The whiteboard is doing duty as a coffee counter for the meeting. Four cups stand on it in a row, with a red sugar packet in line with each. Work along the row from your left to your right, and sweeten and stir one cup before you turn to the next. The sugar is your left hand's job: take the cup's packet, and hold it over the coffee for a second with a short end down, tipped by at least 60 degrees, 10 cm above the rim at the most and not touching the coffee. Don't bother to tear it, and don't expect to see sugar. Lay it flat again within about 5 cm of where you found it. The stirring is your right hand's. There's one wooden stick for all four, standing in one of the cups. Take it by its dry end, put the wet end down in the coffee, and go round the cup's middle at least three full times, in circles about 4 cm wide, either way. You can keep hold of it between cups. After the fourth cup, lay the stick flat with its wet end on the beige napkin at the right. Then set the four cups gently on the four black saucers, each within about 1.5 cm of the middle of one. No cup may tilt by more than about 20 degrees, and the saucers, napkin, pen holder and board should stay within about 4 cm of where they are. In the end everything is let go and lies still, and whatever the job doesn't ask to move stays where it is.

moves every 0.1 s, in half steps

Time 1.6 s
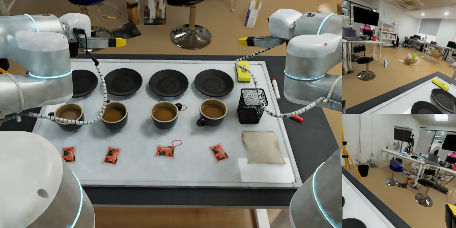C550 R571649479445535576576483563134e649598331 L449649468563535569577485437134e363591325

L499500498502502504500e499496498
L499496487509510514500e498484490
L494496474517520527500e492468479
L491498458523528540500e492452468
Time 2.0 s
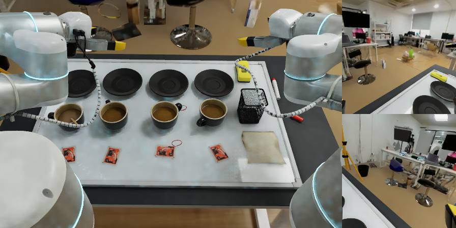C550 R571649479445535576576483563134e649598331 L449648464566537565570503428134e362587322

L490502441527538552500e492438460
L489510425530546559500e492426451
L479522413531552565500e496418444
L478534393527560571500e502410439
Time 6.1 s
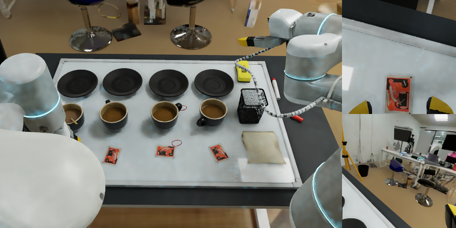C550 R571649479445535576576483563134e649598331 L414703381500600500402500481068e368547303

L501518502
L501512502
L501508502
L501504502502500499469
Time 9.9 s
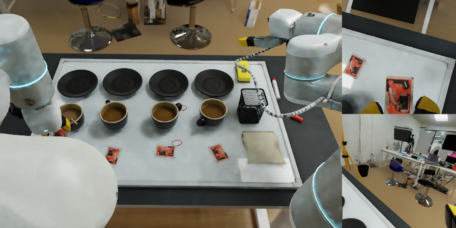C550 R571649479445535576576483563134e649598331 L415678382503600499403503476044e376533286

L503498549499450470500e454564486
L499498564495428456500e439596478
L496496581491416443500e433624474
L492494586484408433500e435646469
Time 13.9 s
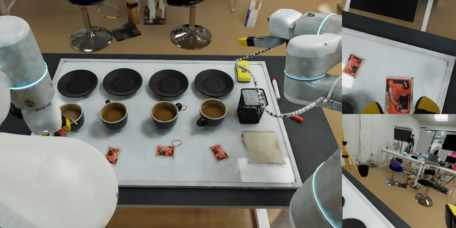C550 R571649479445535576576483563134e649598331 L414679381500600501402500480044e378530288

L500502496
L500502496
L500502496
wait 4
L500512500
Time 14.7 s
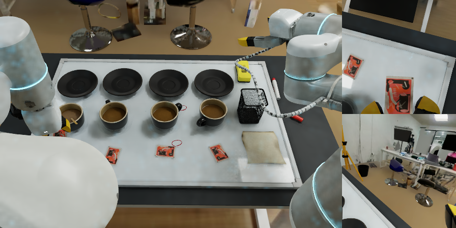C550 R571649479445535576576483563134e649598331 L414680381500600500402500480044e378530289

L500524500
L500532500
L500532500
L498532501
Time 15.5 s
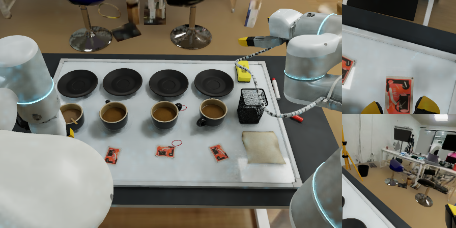C550 R571649479445535576576483563134e649598331 L415691381500600500402500480044e373537296

L499532503
L499532503
L498532501
L498530501
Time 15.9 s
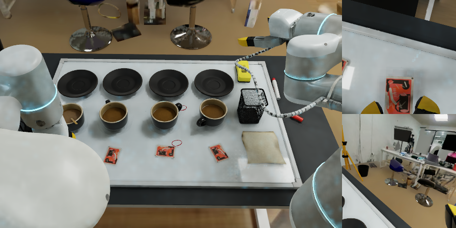C550 R571649479445535576576483563134e649598331 L415697381500600500402500481044e371541300

L498528501
L499524503
L498524501
L498520501
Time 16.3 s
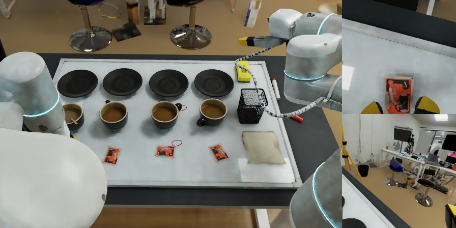C550 R571649479445535576576483563134e649598331 L415702381500600500402500481044e370544303

L498516501
L499514503
L499512503
L499508503
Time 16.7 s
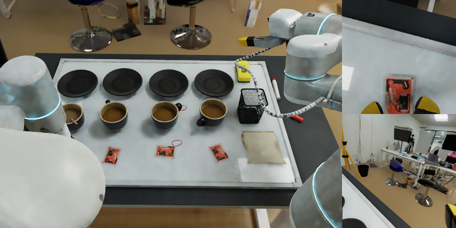C550 R571649479445535576576483563134e649598331 L415704381500600500402500481044e369546305

L499506503
L499504503500500500524
L499502503500500500524
L499502503500500500515
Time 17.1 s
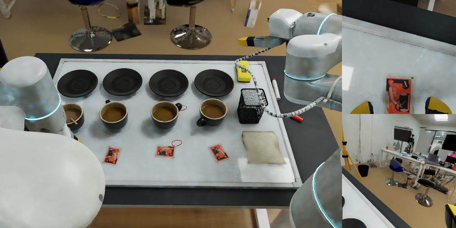C550 R571649479445535576576483563134e649598331 L414704381500600500402500481066e369547305

hold
hold
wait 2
L500488500
L500476500
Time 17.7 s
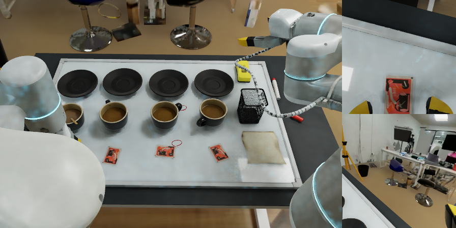C550 R571649479445535576576483563134e649598331 L414704381500600500402500481067e369546305

L501466502
L501466502
L503478501
L501490502
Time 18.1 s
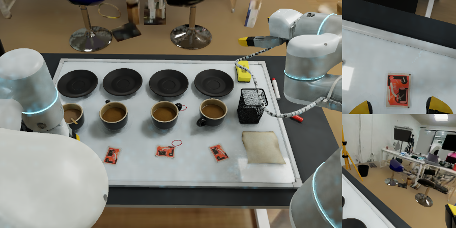C550 R571649479445535576576483563134e649598331 L414699381500600500402500481067e371542302

L503496501
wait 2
L491492486e507486486
L465478450497502499500e522456457
L439462407493500499500e546422423
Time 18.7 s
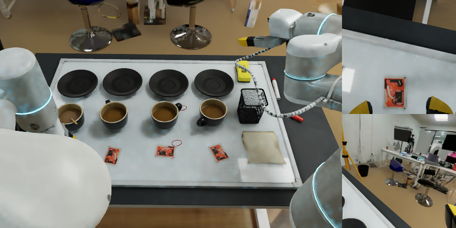C550 R571649479445535576576483563134e649598331 L411696376501600499401501484067e374537297

L423446384496496500500e566404400
L429436387500494500500e580406394
L443442403503490501500e578424403
L468460438503490501500e554454432
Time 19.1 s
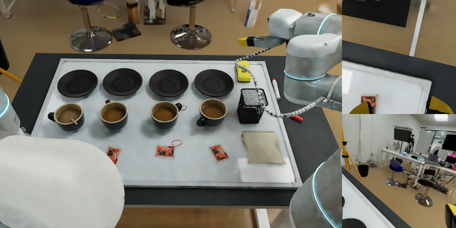C550 R571649479445535576576483563134e649598331 L398684358500600500402500482067e387520280

L489484468500494500500e524482467
L500496491
hold
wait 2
R489496501502496499500e497500504
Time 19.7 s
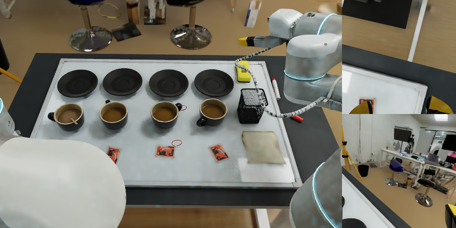C550 R571649479445535576576483563134e648598332 L398683356500600500402500481067e390519277

R457484507506488495500e492498517
R408466512512476492500e485498534
R360450513518462487500e474496552
R324442506523452483500e465492567
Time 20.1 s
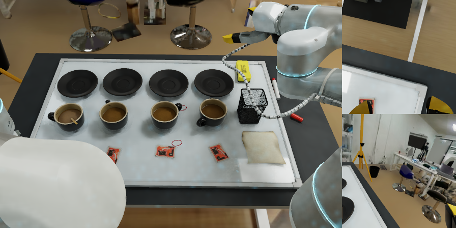C550 R550642479432533566559471575134e645597338 L397683356500600500402500481067e390518277

R291440492527444478500e453490579
R263442470533436476500e442490589
R241450443536428472500e431490597
R232464414536422468500e419488600
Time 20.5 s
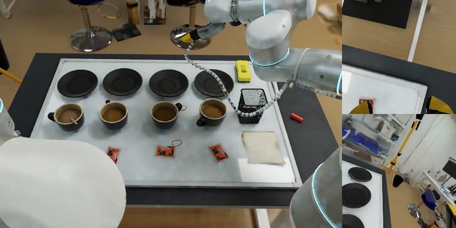C550 R501633469414537535510445583134e634595355 L397683356500600500402500481067e390518277

R239484391538420464500e406486602
R256506372540420463500e396484598
R274528354539418462500e385484594
R301548346539418457500e375486587
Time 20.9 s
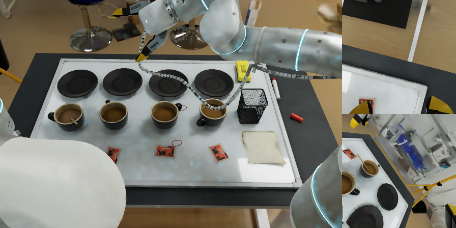C550 R455639440419558496448431551134e614593373 L397683356500600500402500481067e390518277

R330562350539422457500e369486579
R360572363539426457500e364486568
R388580376537430456500e364486558
R411578396535436457500e365488546
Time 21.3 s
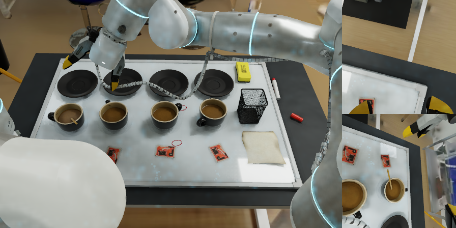C550 R432657413451585480414449495134e589590385 L397683356500600500402500481067e390518277

R430572418534444460500e369488535
R445564435530450461500e375488526
R457552452529458464500e384490517
R462538467526464470500e398494508
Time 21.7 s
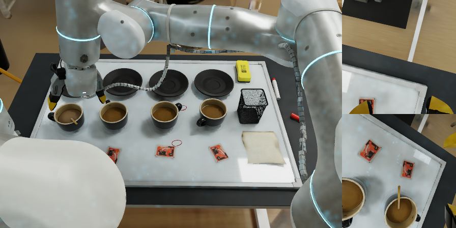C550 R426672401484598490412481457134e567588390 L397683356500600500402500481067e390518277

R470528474521470475500e411494504
R478520486517478479500e428496501
R481510489513484485500e446498499
R482500495507492492500e466498498
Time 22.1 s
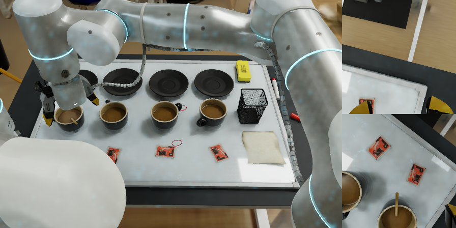C550 R423676398499600499418499443134e554587390 L397683356500600500402500481067e390518277

R490498498e484500499
R495498503
hold
hold
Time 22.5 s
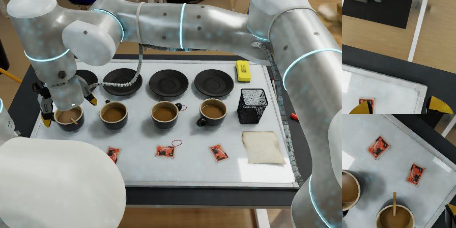C550 R422676398500600500418500442134e552587390 L397683356500600500402500481067e390518277

hold
R500512500501500502460
R502524499500502500460
R510534498499502498460
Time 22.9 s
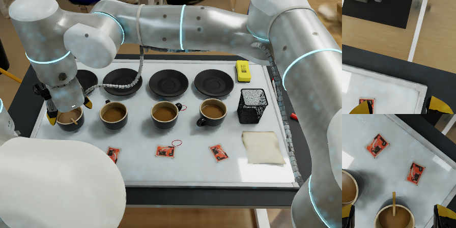C550 R422679398499600500418500443095e552587390 L397683356500600500402500481067e390518277

R507536497499500498460
R507534497499502498460
R505534497499502498460
R505524497499500498476
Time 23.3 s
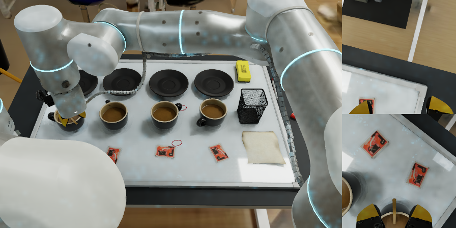C550 R422684398500600500418500443038e552588390 L397683356500600500402500481067e390518277

R504516500500500500491
R502508499500500500466
R505506497499500498467
R504504498499500498482
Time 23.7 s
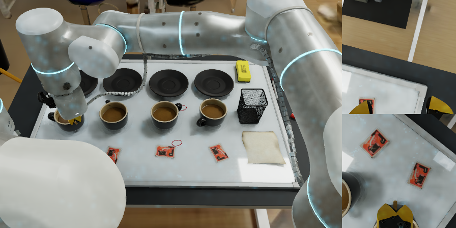C550 R422685398500600500418500443004e552588390 L397683356500600500402500481067e390518277

hold
R501502497
hold
R504492494
R507480492
R495474494492510502497
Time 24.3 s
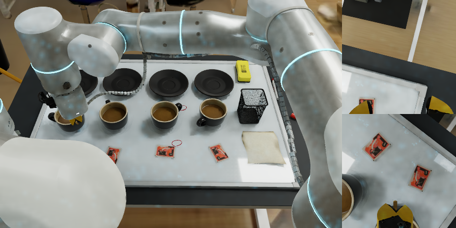C550 R424684397501600499417500444004e552588390 L397683356500600500402500481067e390518277

R480472496483520501497
R477474507480524500497
R475476512480526500497
R477478513480526500497
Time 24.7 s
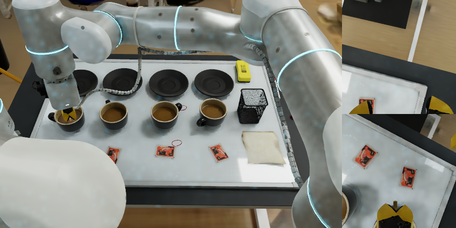C550 R420679396500599484409493459004e548588390 L397683356500600500402500481067e390518277

R476480516480524500497
R477480517479524499497
R478480519481524498497
R476480520482524500497
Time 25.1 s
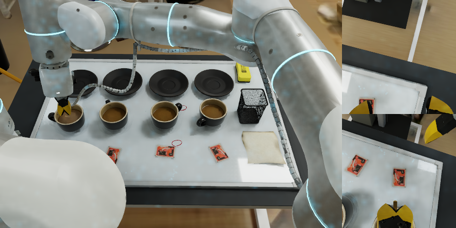C550 R416676397497595469403489476004e543588389 L397683356500600500402500481067e390518277

R476482520480526500497
R480484523479526499497
R482484524479524499497
R482484524482522500497
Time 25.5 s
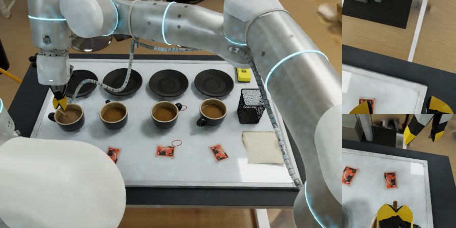C550 R413673400492589456401488495004e539589388 L397683356500600500402500481067e390518277

R484488523485520501497
R487490519488516499497
R491492518488516499497
R489490514489514501497
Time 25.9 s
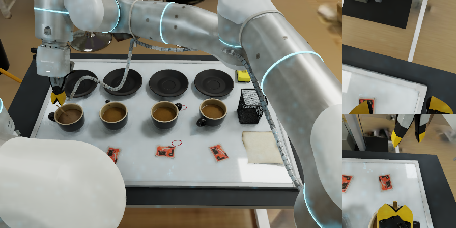C550 R411671403487585449401489507004e537590388 L397683356500600500402500481067e390518277

R492494517491514500497
R491492513491512500497
R492492511491510500497
R492494511491510500497
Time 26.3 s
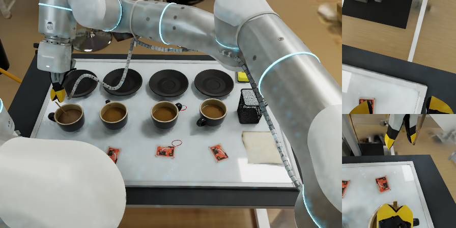C550 R409670405483581444402490516004e535590388 L397683356500600500402500481067e390518277

R494494511494510501497
R494494511494510501497
R494494511494508501497
R497496512496508500497
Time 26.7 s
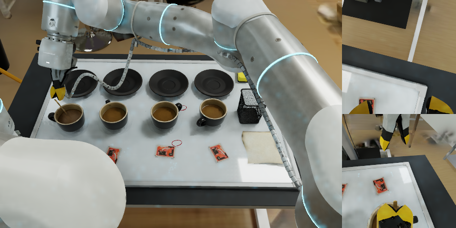C550 R409670406479578441403491522004e534591388 L397683356500600500402500481067e390518277

R495494509493508499497
R494494507493508499497
R493496512494510501497
R494494511494510501497
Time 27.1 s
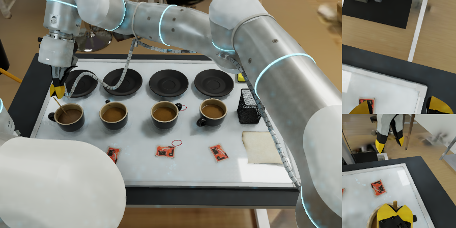C550 R408669408476575439404493528004e533591387 L397683356500600500402500481067e390518277

R497496512493508499497
R496494511494508501497
R494496507498506501497
R499498503
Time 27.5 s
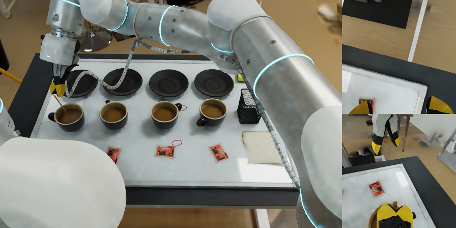C550 R407669409474574438406494532004e533592387 L397683356500600500402500481067e390518277

hold
hold
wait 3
R493502490491500504497
R488504479484500508497
